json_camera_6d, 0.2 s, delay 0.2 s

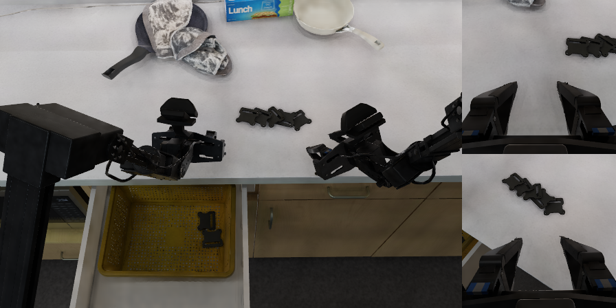R 197 -23 902, -40 -27 88, 85 -48 23, 58. L -70 -42 935, 20 -35 92, 98 12 -17, 58. Camera 845, -2 -50 -87
{"right": {"position": [0.197, -0.023, 0.902], "rotation": [-0.357, -0.833, -0.422, 0.845, -0.481, 0.233], "gripper": 0.058}, "left": {"position": [-0.070, -0.042, 0.935], "rotation": [0.055, -0.930, -0.364, 0.978, 0.124, -0.169], "gripper": 0.058}}

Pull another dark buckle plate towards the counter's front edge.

{"right": {"position": [0.211, -0.020, 0.906], "rotation": [-0.363, -0.837, -0.411, 0.838, -0.485, 0.248], "gripper": 0.059}, "left": {"position": [-0.011, -0.059, 0.949], "rotation": [0.100, -0.922, -0.375, 0.956, 0.193, -0.220], "gripper": 0.059}}
